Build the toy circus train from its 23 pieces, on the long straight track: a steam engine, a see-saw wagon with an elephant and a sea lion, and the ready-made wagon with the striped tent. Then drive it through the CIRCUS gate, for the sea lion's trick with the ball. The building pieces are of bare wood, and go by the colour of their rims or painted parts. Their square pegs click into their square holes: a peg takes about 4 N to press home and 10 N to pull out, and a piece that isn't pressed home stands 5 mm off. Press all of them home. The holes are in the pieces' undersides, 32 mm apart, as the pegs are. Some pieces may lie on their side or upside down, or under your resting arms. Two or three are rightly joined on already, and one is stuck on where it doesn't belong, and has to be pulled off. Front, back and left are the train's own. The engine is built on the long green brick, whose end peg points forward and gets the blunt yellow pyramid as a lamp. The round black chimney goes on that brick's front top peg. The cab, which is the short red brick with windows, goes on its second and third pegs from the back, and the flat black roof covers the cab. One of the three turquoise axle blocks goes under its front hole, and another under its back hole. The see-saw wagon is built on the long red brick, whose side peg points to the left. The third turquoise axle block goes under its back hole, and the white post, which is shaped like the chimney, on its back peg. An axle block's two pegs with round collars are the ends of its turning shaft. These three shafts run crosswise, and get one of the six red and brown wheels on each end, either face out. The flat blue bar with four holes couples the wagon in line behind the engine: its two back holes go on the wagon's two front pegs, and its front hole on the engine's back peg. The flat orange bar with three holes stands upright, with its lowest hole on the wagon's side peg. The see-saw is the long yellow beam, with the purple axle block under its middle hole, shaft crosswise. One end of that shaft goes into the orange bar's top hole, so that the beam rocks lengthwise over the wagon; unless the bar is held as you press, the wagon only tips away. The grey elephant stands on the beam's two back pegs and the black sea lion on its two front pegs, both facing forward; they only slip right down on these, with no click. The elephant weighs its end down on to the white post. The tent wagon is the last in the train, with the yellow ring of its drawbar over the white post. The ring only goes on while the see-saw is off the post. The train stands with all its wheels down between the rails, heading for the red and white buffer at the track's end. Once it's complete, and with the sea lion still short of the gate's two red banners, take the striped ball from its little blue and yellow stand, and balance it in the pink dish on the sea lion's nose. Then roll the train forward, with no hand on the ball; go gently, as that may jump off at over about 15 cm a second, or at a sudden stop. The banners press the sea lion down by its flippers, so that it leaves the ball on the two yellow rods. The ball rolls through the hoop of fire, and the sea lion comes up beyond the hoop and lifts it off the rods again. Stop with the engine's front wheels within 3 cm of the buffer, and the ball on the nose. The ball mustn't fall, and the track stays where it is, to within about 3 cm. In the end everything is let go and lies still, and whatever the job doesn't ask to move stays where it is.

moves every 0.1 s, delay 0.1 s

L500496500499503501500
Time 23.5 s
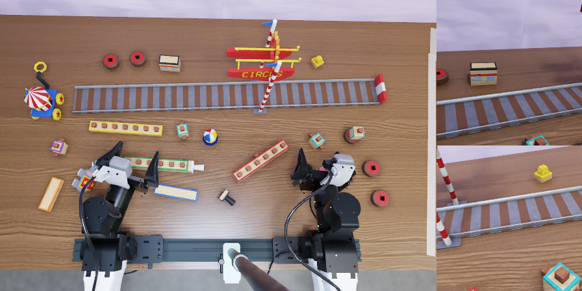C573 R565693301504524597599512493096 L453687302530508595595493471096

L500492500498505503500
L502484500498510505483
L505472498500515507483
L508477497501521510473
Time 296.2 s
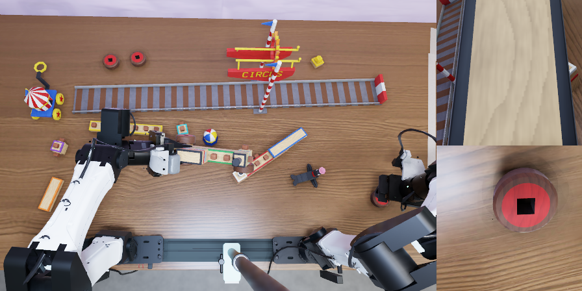C573 R619712274506600498598494480079 L484689299590542512492542410031

R502527503501492506500 L503485519536504493490
R497528501501494506500 L503487518539504493490
R494529498500496507500 L503487519540505493490
R491522496500497507500 L503486519542505492490
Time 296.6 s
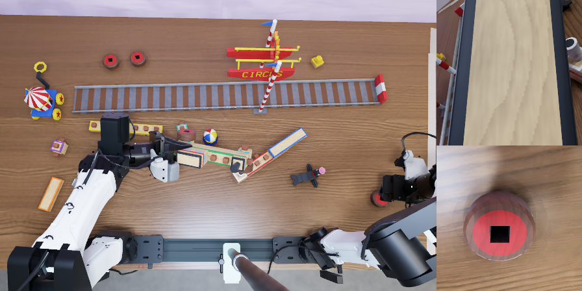C573 R624717276505600500599495486079 L484692300592536518492560420031

R491515497500498506500 L503485520543505492490
R490511497500499506500 L503487518543505493490
R488511496499499506500 L502488518543505493490
R487511495499499507500 L502486517544504494490
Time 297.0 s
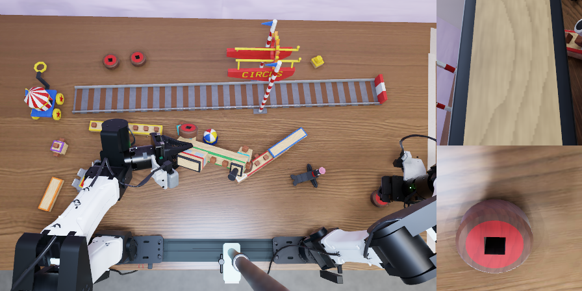C573 R625719276506600501599494487079 L484695302594526522493579439031

R487511494499499507500 L501485517544504494490
R489509495499500506500 L501480514538503495490
R492506496499500504500 L501479513536502495490
R494503498499500503500 L501479512536502496490
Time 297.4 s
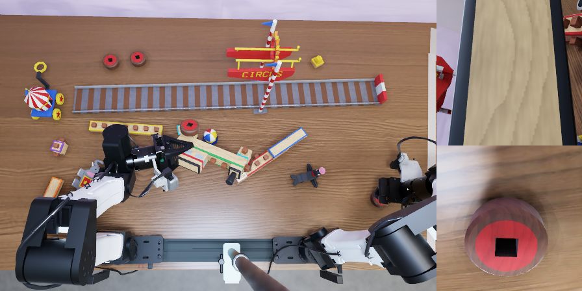C573 R623721275502600500599498488079 L485698304596516524495591460031

R496501498 L500483510530501496490
R497501499 L499484509528501497490
L499483508528500497490
L499485508526500497490
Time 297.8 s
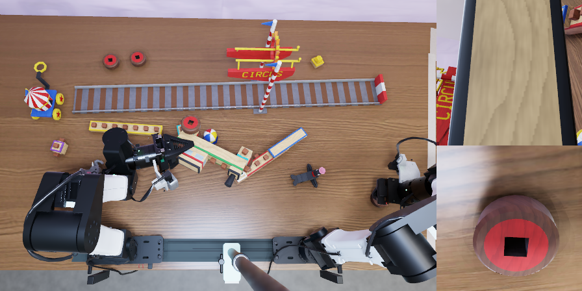C573 R621721275500600500599500488079 L485698306597509523496597477031

L499487507523499497490
L499485506519498498490
L498482505516498498490
L498483505513497498490
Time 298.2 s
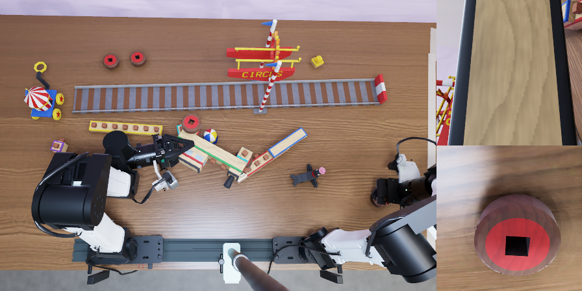C573 R621721275500600500599500488079 L485699306597505522498599489031

L498485505511497499490
L498488506509496499490
L498489506508496499490
L498490506508496499490
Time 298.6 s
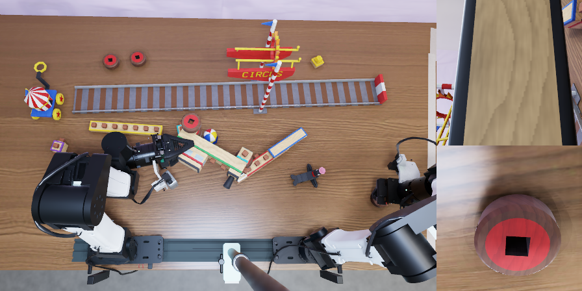C573 R621721275500600500599500488079 L485697306598503522498600493031

L499492505507497499490
L499494504506498500490
L499497503504499500490
L500498502
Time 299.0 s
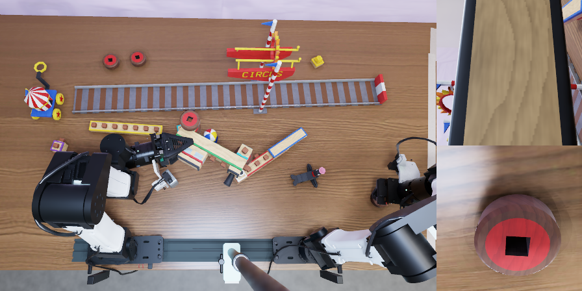C573 R621721275500600500599500488079 L485695307597501524499600497031

L500498501
hold
hold
hold
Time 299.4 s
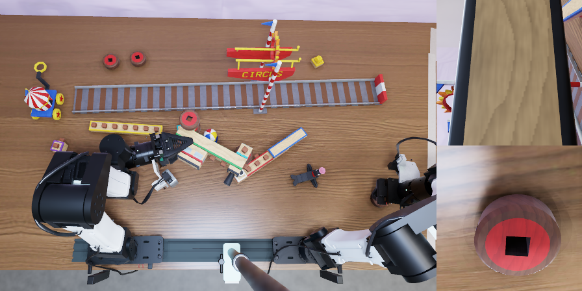C573 R621722275500600500599500488079 L485695307597501524499600499031

R501505500
R501510500
R502515500
R503516501
R505513502
R507510503502500497500
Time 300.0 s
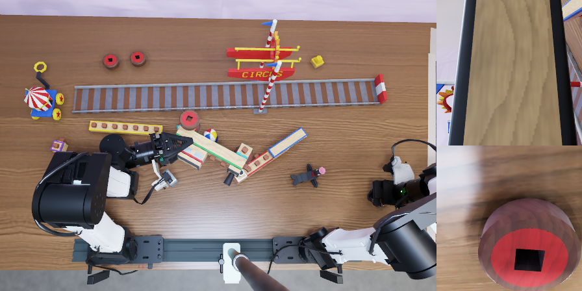C573 R620726274497600498599503488079 L485695307597501524499600499031

R507508503502500497500
R507508503502500497500
R506507503
R505507502
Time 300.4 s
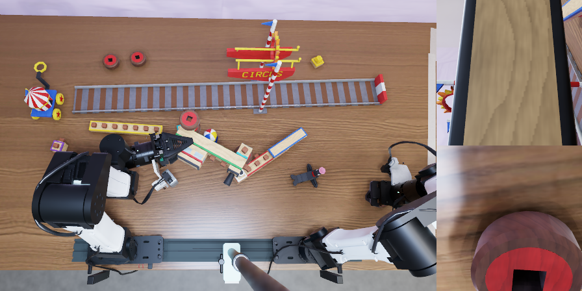C573 R620729274498600499599502488079 L485695307597501524499600499031

R505507502
R505505502
R505503502
R505501502
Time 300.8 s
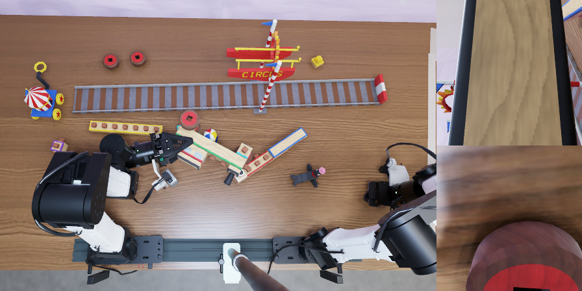C573 R620731274498600499599502488079 L485695308597501524499600499031

R505500502
R504500501
R504500501
R503500501
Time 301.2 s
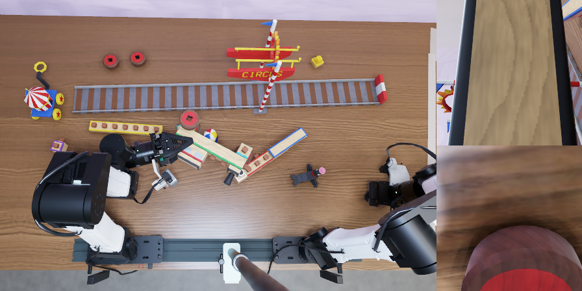C573 R621731274499600499599501488079 L485695308597501524499600499031

R502500501
hold
hold
hold
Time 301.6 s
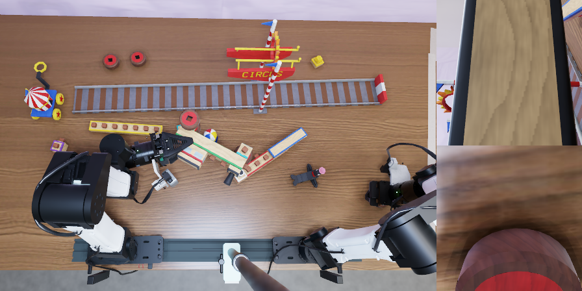C573 R621731275500600500599500487079 L485695308597501524499600499031

R500500500500500500460
R500500500500500500460
R500500500500500500460
R500500500500500500460
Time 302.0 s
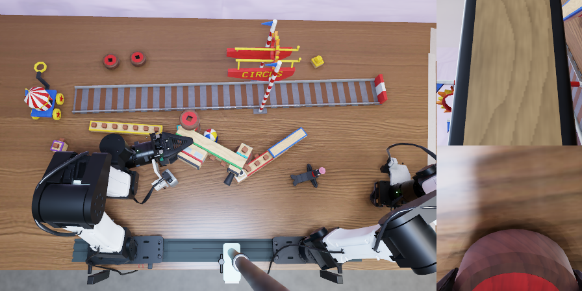C573 R622731275500600500599500487051 L485695308597501524499600499031

R500500500500500500460
R500500500500500500460
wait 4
R500490500
R500480500
R496464501501497498490
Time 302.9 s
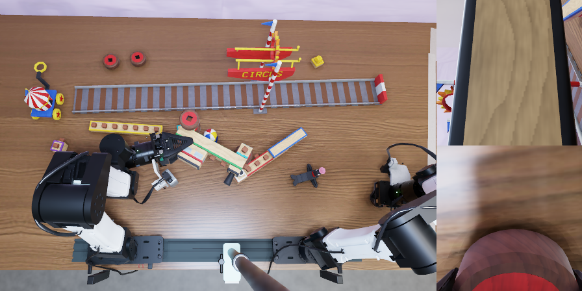C573 R621731274499600500599501487051 L485695308597501524499600499031

R494450504503494494490
R477444510506489490490
R459447515508486489490
R449460515507485492490
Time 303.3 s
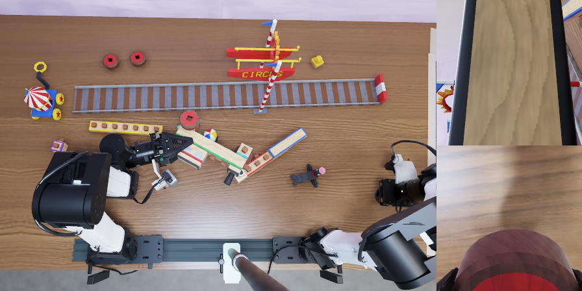C573 R618719276507600504600494493051 L485695308597501524499600499031

R449472510505488495490
R456478508505491497490
R469485505504495498490
R470483506505495498490
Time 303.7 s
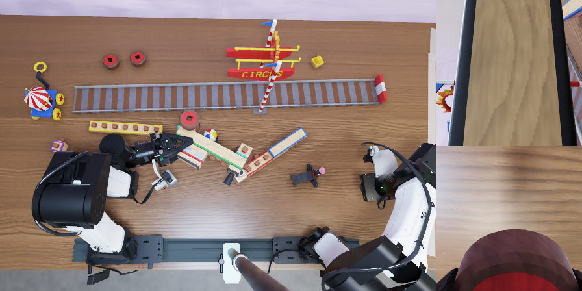C573 R603709281512598513599487509051 L485695308597501524499600499031

R468482508506494498490
R461479510507491498490
R470483507506494499490
R470484506505494500490
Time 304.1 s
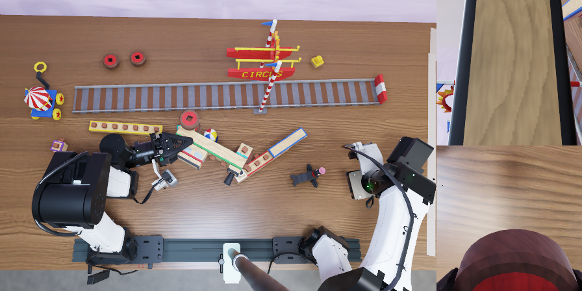C573 R593704284513597520597483519051 L485695308597501524499600499031

R467484507504494501490
R461480510506491501490
R472481508506494500490
R474477509506495501490
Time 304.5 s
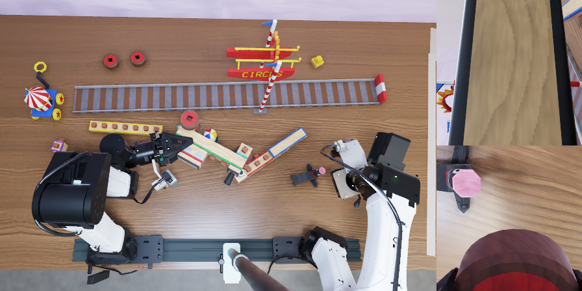C573 R582701286509597523594484529051 L485695308597501524499600499031

R471475512505494502490
R463472515506491503490
R472477511505495502490
R472479509502495503490
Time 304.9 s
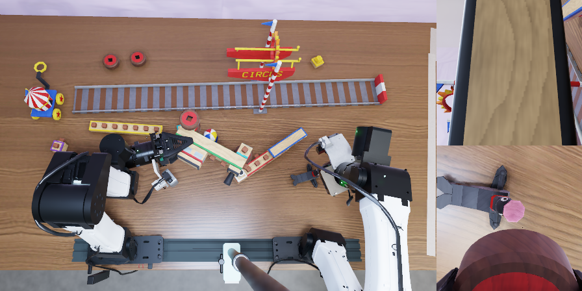C573 R572695289505596527591485539051 L485695308597501524499600499031

R469478510501494503490
R462475513500492503490
R472479510501495503490
R473480509500496502490
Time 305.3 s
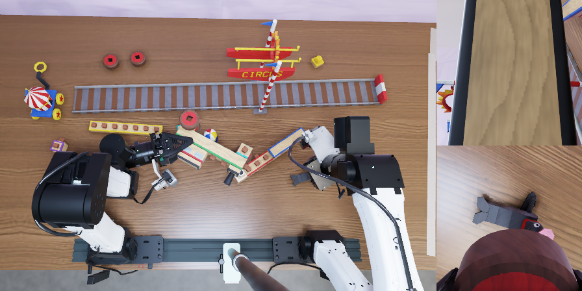C573 R561691292499597526586488549051 L485695308597501524499600499031

R471479508498495502490
R461475511497491502490
R471479509499494501490
R472481507497495501490
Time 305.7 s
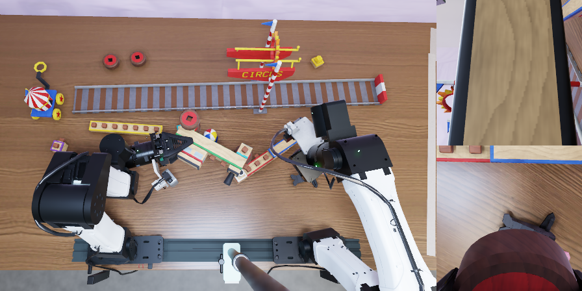C573 R551686295495598521581492558051 L485695308597501524499600499031

R470480505496495500490
R462477509495492500490
R470481506497494500490
R472482504496495499490
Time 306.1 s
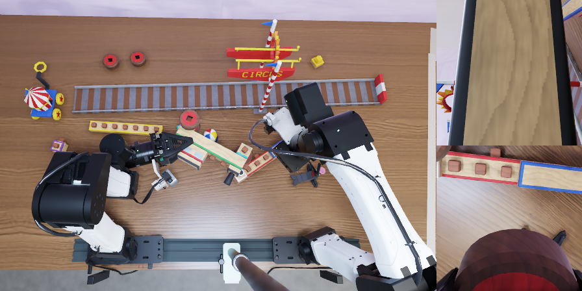C573 R540681299494599515575495566051 L485695308597501524499600499031

R470481502494495498490
R462479505493493497490
R472485503495495498490
R475488499495496497490
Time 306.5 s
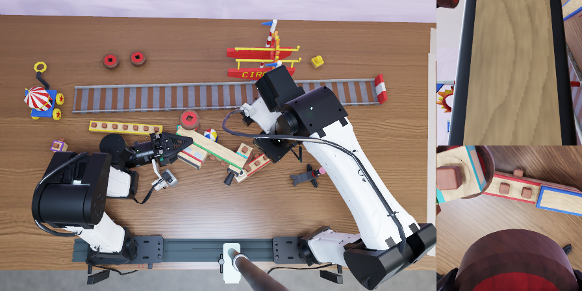C573 R529677302495600509569497572051 L485695308597501524499600499031

R477489496495496497490
R473488500496495497490
R479491499497496498490
R490500494497498498490
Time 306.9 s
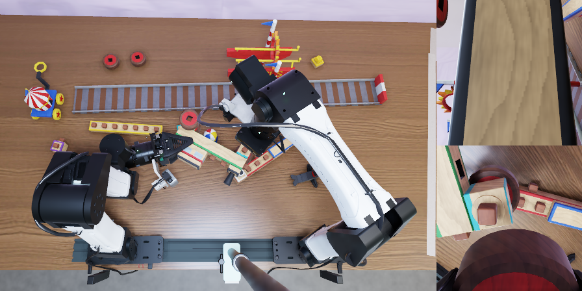C573 R521675303497600503565499576051 L485695308597501524499600499031

R498505491498499498490
R499507491498498498490
R498508492
R496505495501498500490
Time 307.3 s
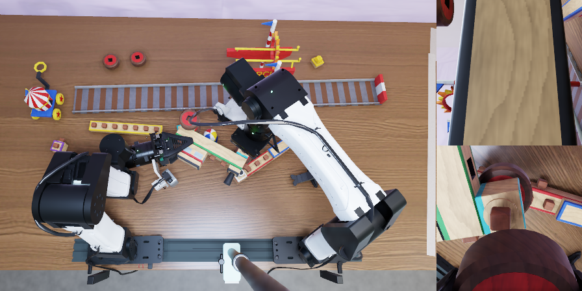C573 R520678302500600499564501577051 L485695308597501524499600499031

R496502497
R496501497
R496501497503499501490
R496502496
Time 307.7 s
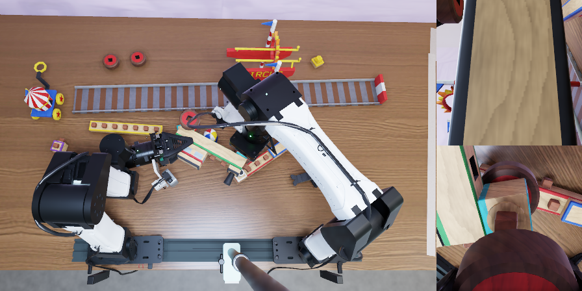C573 R520681301502600497563501578051 L485695308597501524499600499031

R496499497503500502490
R497495498504500502490
R498493499504500502490
R498492499504500502490
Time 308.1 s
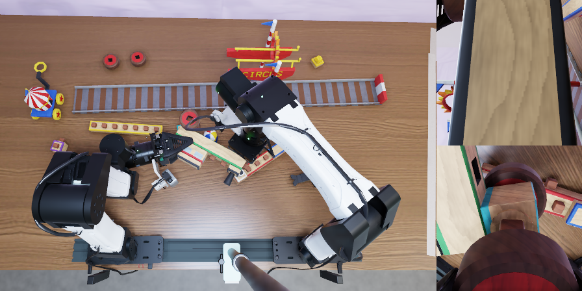C573 R519683300502600496562502578051 L485695308597501524499600499031

R498491498504500502490
R499491498503500502490
R499492498503500502490
R500495499
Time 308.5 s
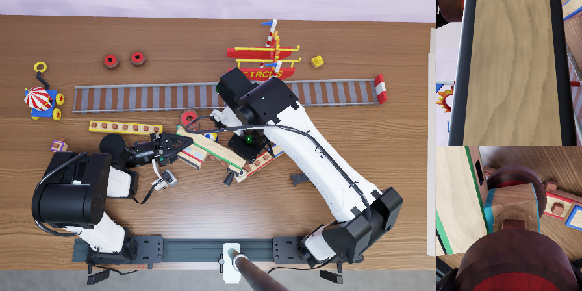C573 R519682300501600498562501578051 L485695308597501524499600499031

hold
hold
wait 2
R498505504
R497507506
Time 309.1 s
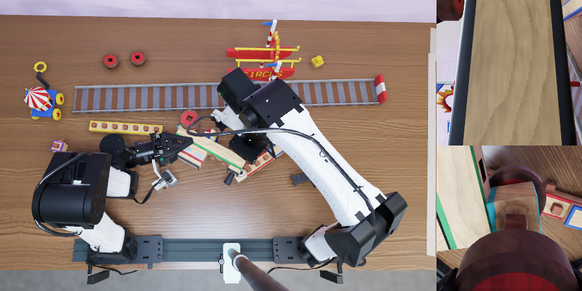C573 R519681300500600500562500578051 L485695308597501524499600499031

R496509508
R496510508
R497512505
R498515503
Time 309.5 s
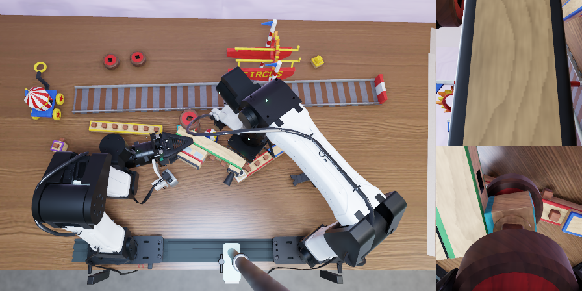C573 R518682301499600501562500578051 L485695308597501524499600499031

R499514501
R498513501
R498511501
R498509501
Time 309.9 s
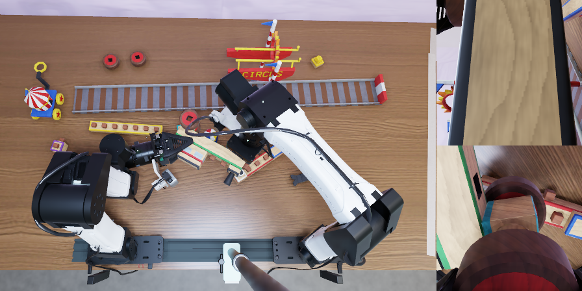C573 R518685301500600500562500578051 L485695308597501524499600499031

R498506501
R498504501
R499503501
R499503501
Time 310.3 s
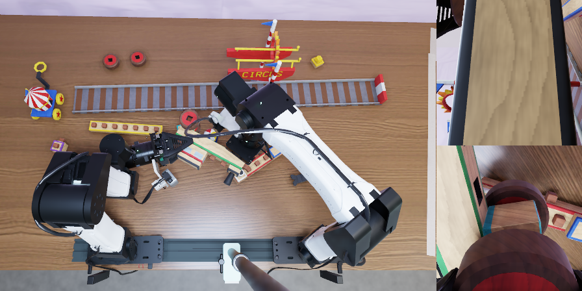C573 R517686301500600500562500578051 L485695308597501524499600499031

R500503501
R500502501
R500502501
R500502501
R500502501
R500502501
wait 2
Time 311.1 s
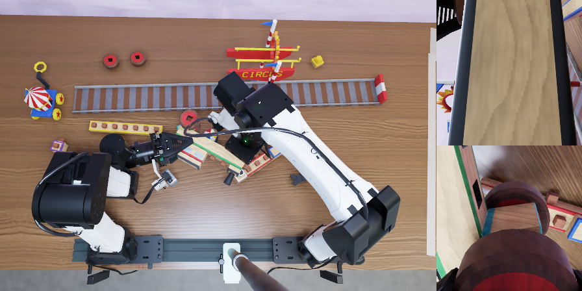C573 R517687301500600499562501578051 L485695308597501524499600499031

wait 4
R500501500
R500502499
R500503499
R500504499
R500504499
R500503499
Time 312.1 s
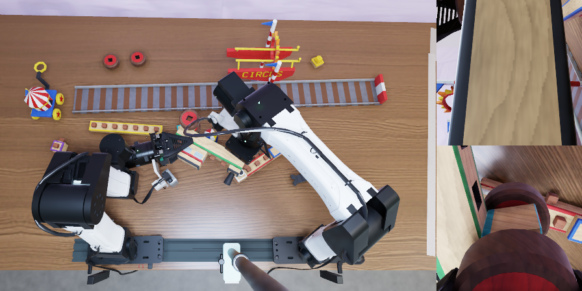C573 R517687301500600499562500578051 L485695308597501524499600499031

R500502499
R500502499
R500502499
hold
hold
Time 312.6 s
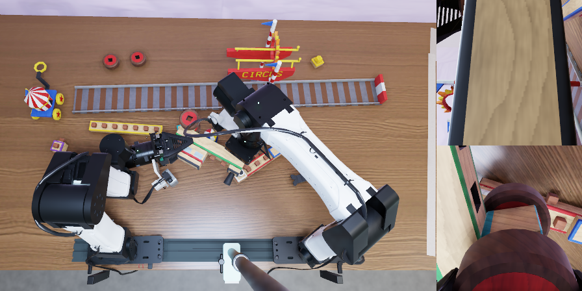C573 R517688301500600499562500578051 L485695308597501524499600499031

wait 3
R500501499
R500502499501500500490
R500505499 L500498500
R501507498 L500496501501500499490
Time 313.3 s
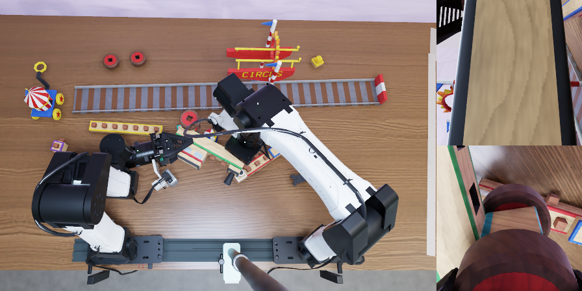C573 R517689301500600499562500578051 L485695308597501524499600499031

R501506498500500500490 L500495501
R501506497498500499490 L500492501503500499490
R502507497497500498490 L500489502504500499490
R502506497497500498490 L500490502504500499490
